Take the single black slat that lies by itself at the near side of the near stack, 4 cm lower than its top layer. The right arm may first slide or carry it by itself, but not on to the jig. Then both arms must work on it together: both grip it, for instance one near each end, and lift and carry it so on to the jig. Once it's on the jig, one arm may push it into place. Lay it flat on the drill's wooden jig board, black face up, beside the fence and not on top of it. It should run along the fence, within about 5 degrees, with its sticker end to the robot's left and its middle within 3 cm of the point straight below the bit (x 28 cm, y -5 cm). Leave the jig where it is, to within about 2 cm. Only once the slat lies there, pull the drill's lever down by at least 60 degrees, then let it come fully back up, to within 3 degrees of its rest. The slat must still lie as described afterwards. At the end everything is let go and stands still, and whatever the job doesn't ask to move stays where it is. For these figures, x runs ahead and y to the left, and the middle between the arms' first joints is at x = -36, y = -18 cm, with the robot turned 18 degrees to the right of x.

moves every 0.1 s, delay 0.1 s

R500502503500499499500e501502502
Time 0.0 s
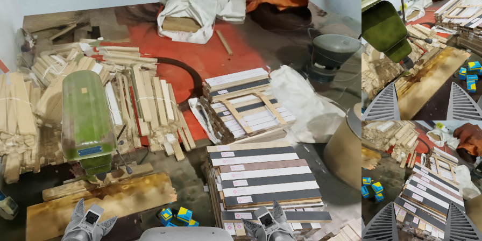C544 R577721369502564577583456534119e588669221 L439720366499562578588537471119e412663223

R500507512501496498500e503508508
R499514523501492495500e506515517
R501520533501488491500e508522527
R502526540500485489500e511526535
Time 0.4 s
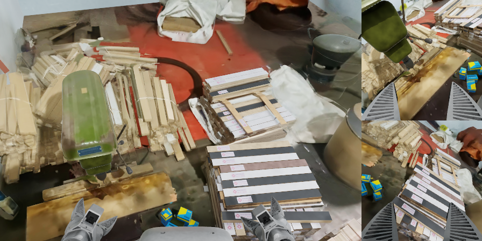C544 R577726376499564577576450542119e589674228 L439720366499562578588537471119e412663223

R506534544498482485500e513527543
R513541544495480481500e514527549
R524546540492480478500e514524554
R539548534488482475500e515520556
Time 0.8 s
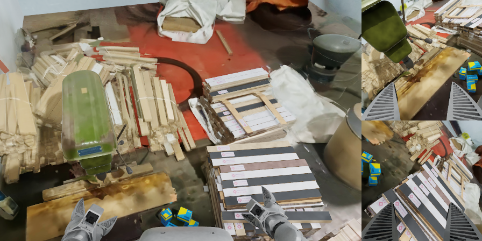C544 R582744391496570571547438563119e594683245 L439720366499562578588537471119e412663223

R554548526484484473500e515515557
R569541518482488473500e514510556
R579532509481492474500e513505552
R581521502481495476500e512501546
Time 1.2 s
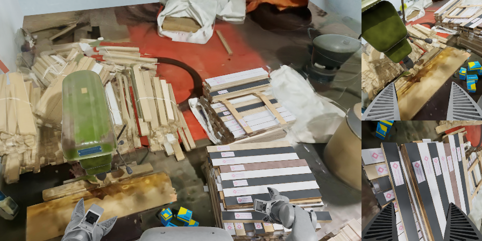C544 R613765396519586548507450586119e599688267 L439720366499562578588537471119e412663223

R575509497483498479500e510499539
R560501495487500484500e507498529
R536498497492500491500e504498517
R514498500497500497500e502499507
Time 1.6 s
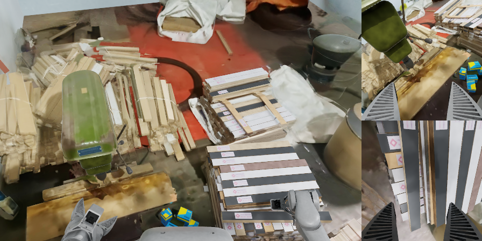C544 R633766394535587535498463593119e602688277 L439720366499562578588537471119e412663223

R503499501
hold
hold
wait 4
R500505500496500500460
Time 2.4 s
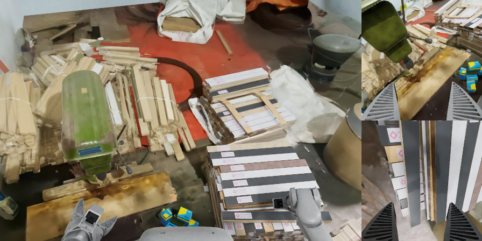C544 R634766394535587535498464593119e602688280 L439720366499562578588537471119e412663223

R500510501493500500460
R502510504492500500460
R502510505492500500480e506494526
R501510505493500500489e507493524
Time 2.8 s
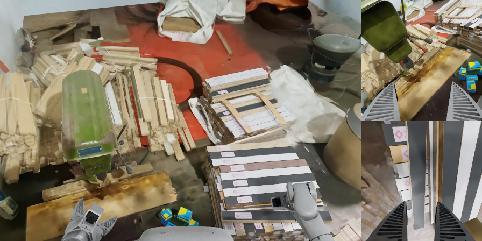C544 R633773394535591523497477597055e602687288 L439720366499562578588537471119e412663223

R505506505494501499500
R503508504495501500500
R500510505496500501500
R498507503
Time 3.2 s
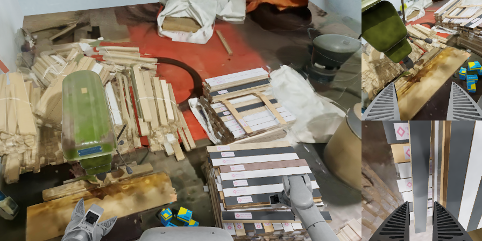C544 R635776394536592516497484599055e602686295 L439720366499562578588537471119e412663223

R497507502498500501500e506494509
R497510501e506494509
R506503505500501499500
R502504503
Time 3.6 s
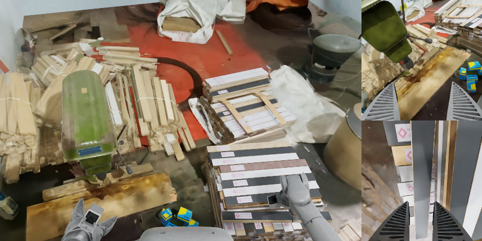C544 R635779394536592514497486599055e603685298 L439720366499562578588537471119e412663223

R499507502499500500500
R499508502e503496506
R499505503e506495504
R504501504
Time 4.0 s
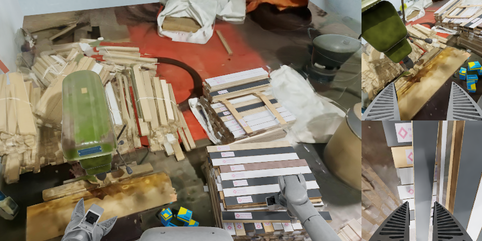C544 R634782394536592513496488599055e603684300 L439720366499562578588537471119e412663223

R501503503
R499505501
R498505501
R498505501e505496502
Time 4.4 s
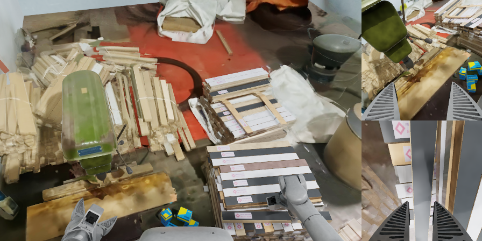C544 R634784394536593512496488599055e603683300 L439720366499562578588537471119e412663223

R498505502e506495503
R504501504
R502502503
R499505501
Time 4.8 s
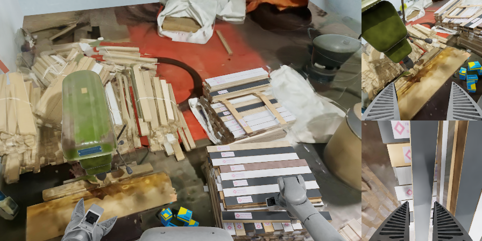C544 R635786395536592513497488599055e604683301 L439720366499562578588537471119e412663223

R497504501
R497504501e504496502
R498505502e505496503
R503500504
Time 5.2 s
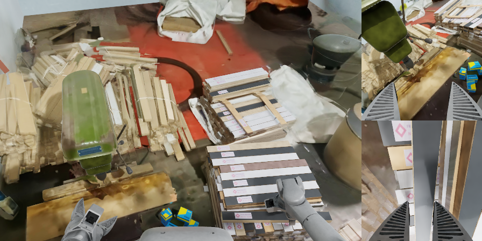C544 R634788394536593513496488599055e604682301 L439720366499562578588537471119e412663223

R501500503
R500502501
R499503501
R498503501
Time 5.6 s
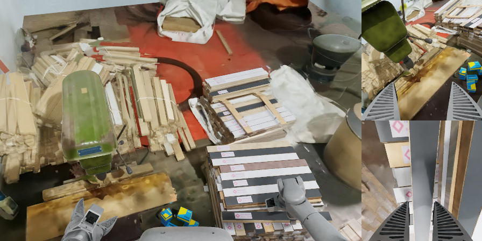C544 R635788395536592513497488599055e605682302 L439720366499562578588537471119e412663223

R497502501501500501460e504497501
R497501501500500501460e504496501
R499499500500501501460
R499500500500501501460
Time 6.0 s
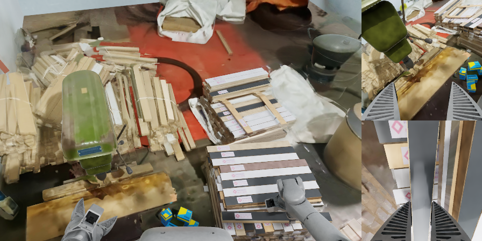C544 R635788395536592513497488599045e606681302 L439720366499562578588537471119e412663223

R499500500500500500460
hold
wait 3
R500495498 L504504502499502501500
R500490497 L508508504498503501500
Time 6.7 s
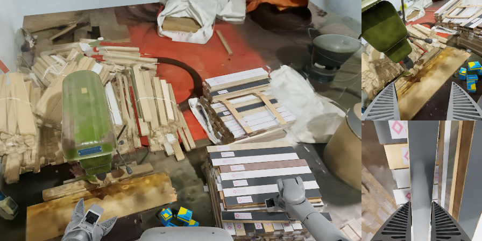C544 R634788395536593513496487599045e606681302 L439721367500563578588537470119e411664225

R502488495 L509510505498504501500
R499489495 L508509506498504502500
R495491495500499500490e512492495 L509510506497504502500
R494491496e512491496 L508509506497504502500
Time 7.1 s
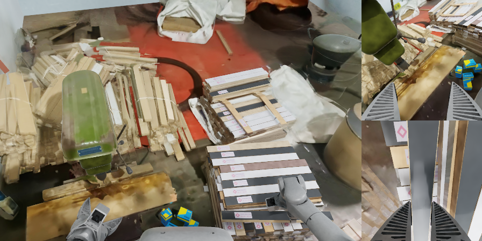C544 R632784392535593512496488599045e609679300 L444725368503565575586537464119e408666231

R495489501 L508508507498504502495
R493490502 L509509506498504501495
R490493500 L508509506498503501500
R491493500 L509510505497504501500
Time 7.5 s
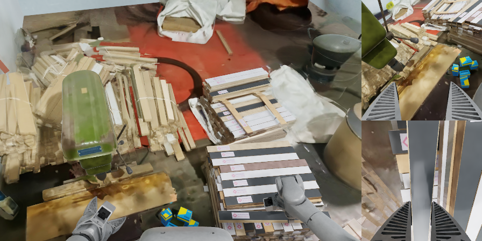C544 R628780392535593513496487599045e612677300 L448729371507568573583537458114e404669239

R491493499e508491502 L509510506497504502500
R491494498e510490503 L509510506498504502500
R494487506 L508509507498504501500e497507517
R492488506 L510510506497504501500
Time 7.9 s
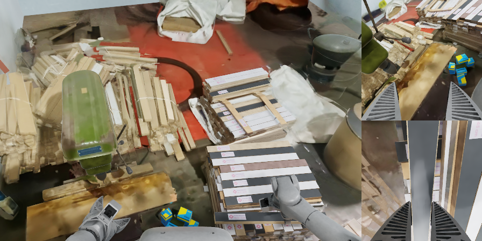C544 R624778391535593513496488599045e613675300 L452733372510571570580537452114e402672246

R490492501 L507508507498503502500
R491492501e506492504 L506507508499503502494
R490492501e507490505 L507509507498504502494
R493488507 L507509506497504502500
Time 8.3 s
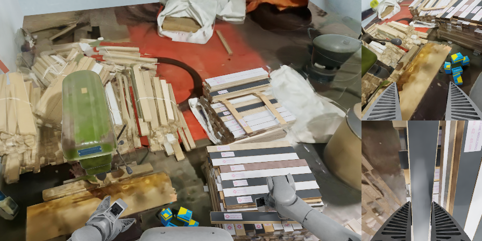C544 R620776390535593512496489599045e614674301 L455736374512573567576537447107e401674253

R492489505 L507508506498504502500
R490492501 L509509506498504501500
R490492502e506491506 L510509505497504501500
R489493503e506489508 L510508506497504501495
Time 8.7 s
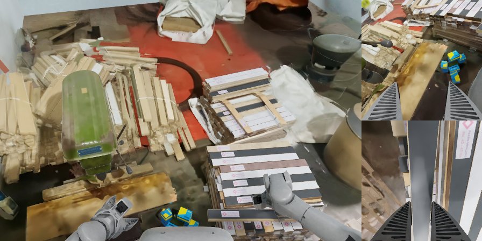C544 R614774388535593512495489599045e615672303 L460740377515576563572536440106e399675262

R492487510502499500490 L509508507498504502495
R491489508 L509508507498504502500
R490493502 L508508507497504502500
R489494503 L509508507497504501500
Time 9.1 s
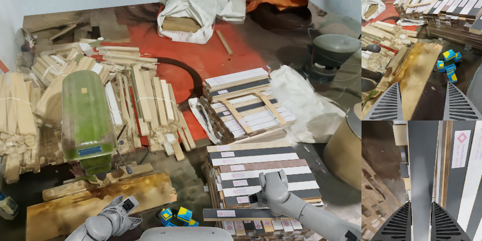C544 R611771390535593513495488599045e616670306 L464744379517578560567535435102e398676270

R488494505e503491511 L508507507498504501500e502503518
R487495505e504488513 L509507506497504502495e503503519
R491488514503499499490 L510506508498504502495
R490489514503499500490 L508504511499504502500
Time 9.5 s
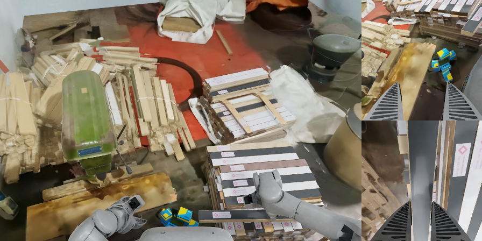C544 R606770390535593513494488599045e616668308 L468747380519581555563533430097e399676278

R488495507 L508505509498504502500
R488496507501499500490e499493513 L508504509498504502500
R488497507e500491515 L508504509498504502500
R489491515 L509505507497504501495
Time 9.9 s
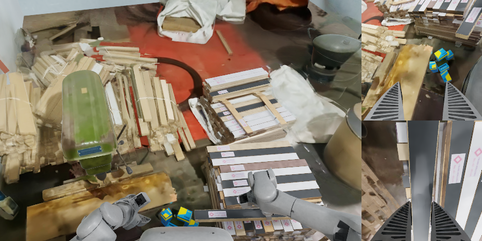C544 R601769391535593514493488599045e615668312 L473750382521583551557532424095e399676288

R488493515502499500490 L510505507497504501495
R489497509 L510505507497504502500
R489498509501498500490e497492514 L510504508497505502500
R489498509e498490516 L509503510498504502500
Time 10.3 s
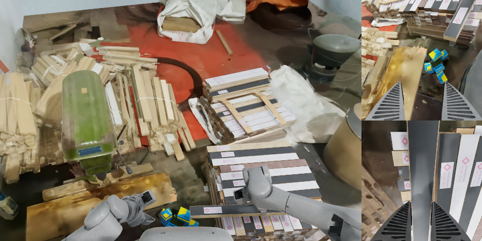C544 R596770392535593514491489599045e613666317 L478753384523586545551528419091e400675296

R489492516 L508501511499504502500
R489494516502499500490 L509502510498504502495
R489499508 L510502510498504502495
R489498508e495492515 L510500511498504502500
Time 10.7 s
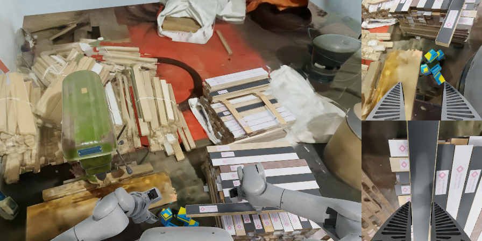C544 R592768396534593515490488599045e612665321 L482755385524588540545527415086e402674304

R489498509500498500490e496490517 L510500510498504502500
R489493518 L510500511498504502500
R489495515 L510500510498504502500
R488499508501499500490 L511499511498505502494
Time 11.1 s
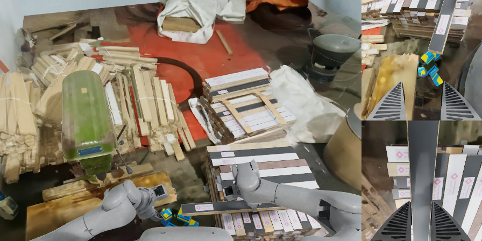C544 R586768399534593516488488598045e609662326 L487756388524591534538523410085e406672314

R489499507e494491515 L513500510498505502494e512497519
R490499508501499499490e494488517 L514499510498505501500e513498517
R490492517 L515500507498505501500
R490494515502499500490 L512500508499505501500
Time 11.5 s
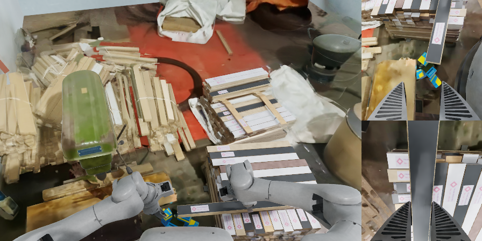C544 R582768401534593517487487598045e606661330 L492758389525593528531520407080e410670321

R491498508 L511499510499504501500
R493499505500499500490 L510499507498504501500
R493500505e496491511 L510498506499503501494
R494500504e496489512 L510499505499503500494
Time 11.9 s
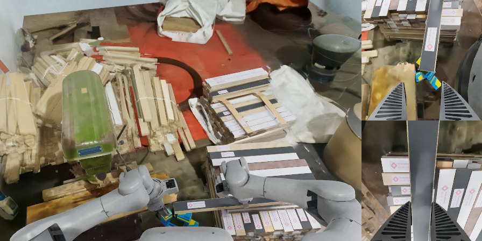C544 R579769401534593516486489598045e604660333 L495758392524594525527519405075e413668326

R494493513502499500490 L509500503498503500500
R494495511 L508501503498503501500
R495499505 L508500503499503501500e508501505
R496500504 L508499503e506502503
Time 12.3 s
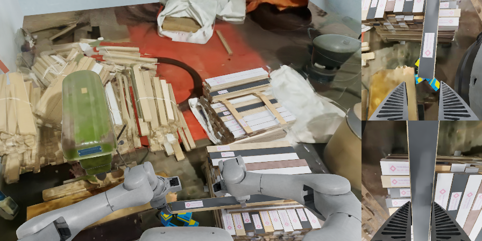C544 R577768404534593517485487598045e603658335 L498758393524594523523517404073e415667329

R497499503e498492507 L506500502499502500500
R497499503e498491508 L505501501
R497495510502499500490 L505500502499502500500
R497497508 L506501500
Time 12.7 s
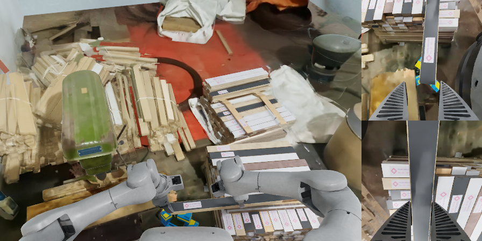C544 R575768404533593517484487598045e601657337 L499759394524595521521516404073e417666331

R497499504 L506500501499502500500
R497499505 L507501500499503500500
R497499505 L507500501
R496499504e496494507 L506501501499502500500
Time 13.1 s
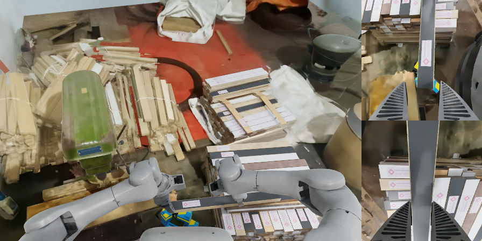C544 R574769404533593517484488598045e600656338 L501759394524595520519515403073e419665333

R496499504500499500490e497493507 L506501500498502500500
R497496509 L506500501498502500500
R497497507 L506500501
R498499503 L504500500
